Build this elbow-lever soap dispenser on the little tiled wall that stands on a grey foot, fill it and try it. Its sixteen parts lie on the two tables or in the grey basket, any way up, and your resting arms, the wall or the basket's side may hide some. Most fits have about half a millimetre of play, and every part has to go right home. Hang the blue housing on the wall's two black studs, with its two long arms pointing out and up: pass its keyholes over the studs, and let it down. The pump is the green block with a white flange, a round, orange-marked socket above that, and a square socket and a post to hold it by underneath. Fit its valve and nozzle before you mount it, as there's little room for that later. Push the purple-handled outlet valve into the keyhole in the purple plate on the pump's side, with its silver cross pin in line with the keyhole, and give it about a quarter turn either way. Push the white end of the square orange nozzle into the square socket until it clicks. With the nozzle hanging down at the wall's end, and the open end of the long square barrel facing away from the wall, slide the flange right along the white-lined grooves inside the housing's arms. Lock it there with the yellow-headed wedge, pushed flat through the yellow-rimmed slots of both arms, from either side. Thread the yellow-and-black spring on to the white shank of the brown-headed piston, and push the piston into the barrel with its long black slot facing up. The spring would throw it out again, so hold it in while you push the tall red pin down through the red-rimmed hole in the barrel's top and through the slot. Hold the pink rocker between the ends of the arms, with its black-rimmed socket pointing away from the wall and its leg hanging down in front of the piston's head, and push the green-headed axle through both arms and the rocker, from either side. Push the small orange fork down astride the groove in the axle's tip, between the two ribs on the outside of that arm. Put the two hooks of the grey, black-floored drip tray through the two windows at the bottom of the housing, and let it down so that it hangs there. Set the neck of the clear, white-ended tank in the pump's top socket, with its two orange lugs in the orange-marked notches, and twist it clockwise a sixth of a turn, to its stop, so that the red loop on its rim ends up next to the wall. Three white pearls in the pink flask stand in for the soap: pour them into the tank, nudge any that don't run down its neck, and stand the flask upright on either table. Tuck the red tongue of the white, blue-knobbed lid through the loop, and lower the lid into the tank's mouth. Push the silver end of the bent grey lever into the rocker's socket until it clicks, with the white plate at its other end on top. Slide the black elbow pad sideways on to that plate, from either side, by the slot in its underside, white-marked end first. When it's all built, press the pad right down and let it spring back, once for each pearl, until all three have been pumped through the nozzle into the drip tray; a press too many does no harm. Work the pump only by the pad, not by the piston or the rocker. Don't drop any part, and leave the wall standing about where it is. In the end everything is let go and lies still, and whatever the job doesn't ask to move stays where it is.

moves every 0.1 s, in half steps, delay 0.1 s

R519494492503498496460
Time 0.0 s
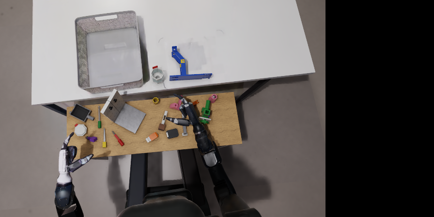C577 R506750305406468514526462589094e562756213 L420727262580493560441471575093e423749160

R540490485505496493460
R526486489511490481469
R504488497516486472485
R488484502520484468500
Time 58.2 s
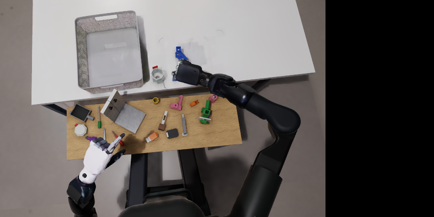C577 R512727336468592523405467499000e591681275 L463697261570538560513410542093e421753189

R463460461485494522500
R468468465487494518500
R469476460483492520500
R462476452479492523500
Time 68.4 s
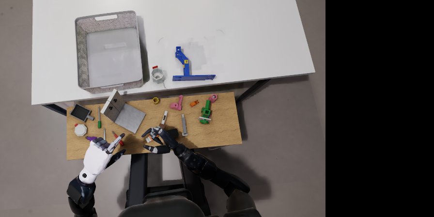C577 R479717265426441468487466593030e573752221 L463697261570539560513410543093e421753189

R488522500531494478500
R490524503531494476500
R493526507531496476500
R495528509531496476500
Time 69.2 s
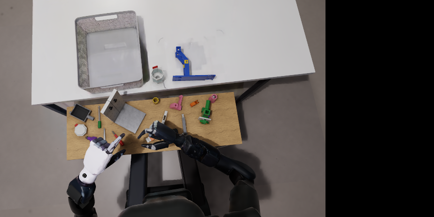C577 R476728266416484448467439572030e578747233 L463697261570539560513410543093e421753189

R505532523531496476500
R508528527531496476500
R510528530531496476500
R514528532533498476500
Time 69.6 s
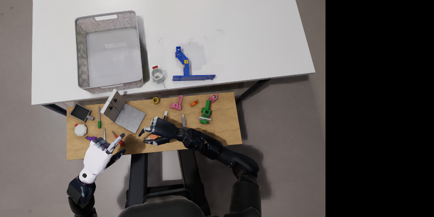C577 R477737270418513445453431554030e580741242 L463697261570539560513410543093e421753189

R516530534531498476500e523456552
R519528537531498476500e525450554
R527520554535500477500
R528516560535502477500
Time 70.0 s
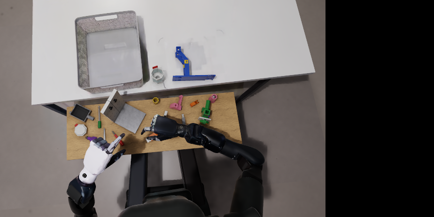C577 R480744276423539449440430538030e584735249 L463697261570539560513410543093e421753189

R527522552531500476500
R529518552530498476500e518444547
R533518557531500476500e520438549
R536504574537502477500
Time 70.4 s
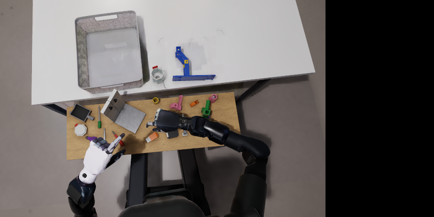C577 R485751284433561457427436523030e586727256 L463697261570539560513410543093e421753189

R538498576535502477500
R539504568531502476500
R542504566532502474500e513440536
R543500566530502474500e513436536
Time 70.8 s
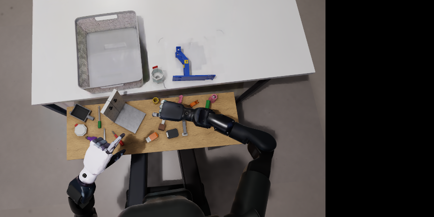C577 R492755296446580473416446510030e589718262 L463697261570539560513410543093e421753189

R544482581533502478500
R528478560524502489500
R530486546520502487500
R538492549523502481500e507450521
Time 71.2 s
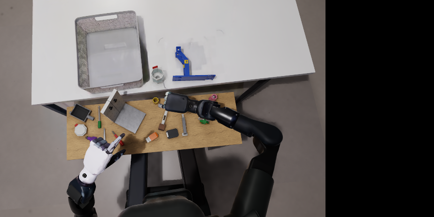C577 R499753307456589489410456502030e590709267 L463697261570539560513410543093e421753189

R530490544518502486500e505452521
R532470561524502487500
R538470566528502484500
R534480549520504485500
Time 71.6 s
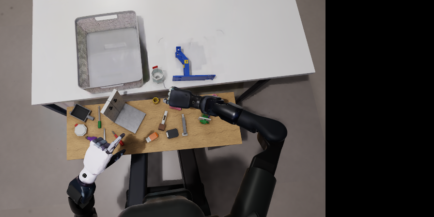C577 R506753315466594501406466498030e591703269 L463697261570539560513410543093e421753189

R536480549518504486500
R541478554522502483500e504454513
R538478549520504485500e502454512
R535458557524504487500
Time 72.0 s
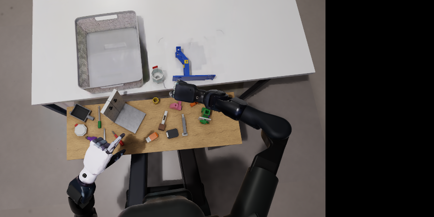C577 R515752325480597514402480496030e592696271 L463697261570539560513410543093e421753189

R538456562524504485500
R539468552520504485500
R540468548520504485500
R538468546518504484500
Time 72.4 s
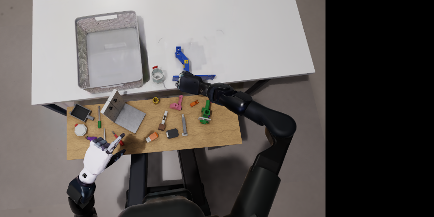C577 R522746335490595529400491496030e593690273 L463697261570539560513410543093e421753189

R535472541516504488500
R528474534513504490500
R523482525511502491500e499472506
R517484521509502493500e497474506
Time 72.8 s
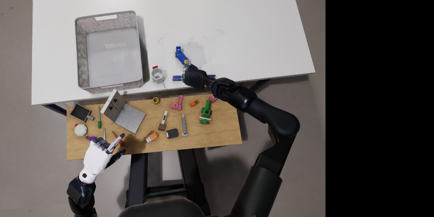C577 R528743341499593537400500498030e593687273 L463697261570539560513410543093e421753189

R509474521508502497500
R502484518
R501504510
R497512508
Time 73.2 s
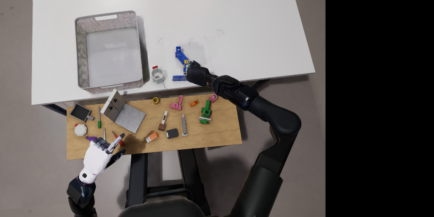C577 R531740345502591542400503500030e592684274 L463697261570539560513410543093e421753189

R494516503
R494520503
R494518501
R494512497
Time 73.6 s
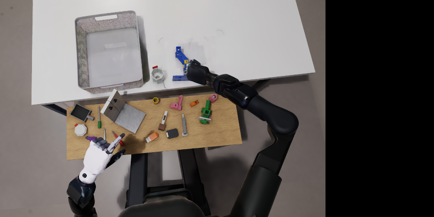C577 R531742346502591542400503500030e591685274 L463697261570539560513410543093e421753189

R495506495
R496504497
R496504497
R495504495
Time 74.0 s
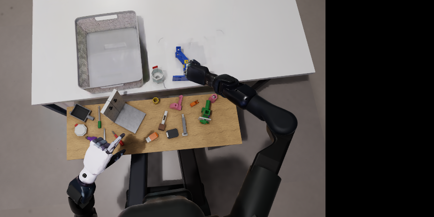C577 R530743346502591542400502500030e591686274 L463697261570539560513410543093e421753189

R497504496
hold
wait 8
R499512506
R499522510
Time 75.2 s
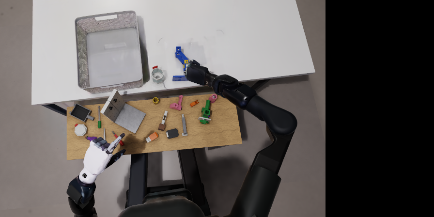C577 R530744346501591542400502499030e590687274 L463697261570539560513410543093e421753189

R499528510
R497524506
R497518504
R497514504
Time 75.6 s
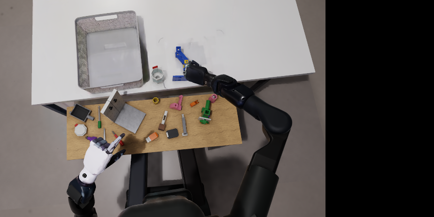C577 R530748348501591542400502499030e588689275 L463697261570539560513410543093e421753189

R499514506
R499516506
R499518506
R502516502
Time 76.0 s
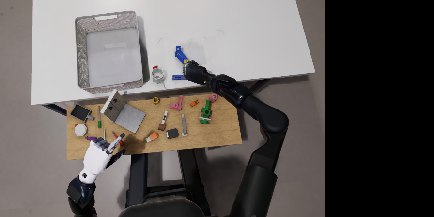C577 R529749350500590543400501499030e587690275 L463697261570539560513410543093e421753189

R503514496
R505514495
R505514495
R505514495
R505514495
R503514494
R503512494
R503512494
R503512494
R504512497
R504512497
R503512494
R503512494
R505512495
R505512495
R503512494496500497467 L482498500
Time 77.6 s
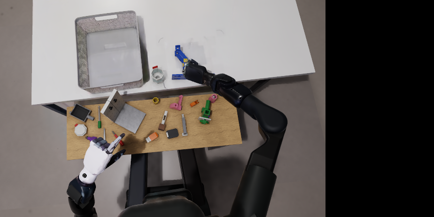C577 R529749350500590543400501499030e586691276 L463697261570539560513410543093e421752188

R503512494496500497467 L464494499
R501480492496500499494 L488500502
R497444494496500503500 L522506505
R481424489494500515500 L526504501
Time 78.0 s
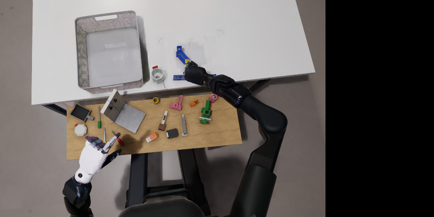C577 R529750346502593537400503498000e587690275 L461697262569539561513410542093e419752188

R471412494497500524500 L512500498
R469420494497500522500
R482446500500500514500
R484454500500500512500
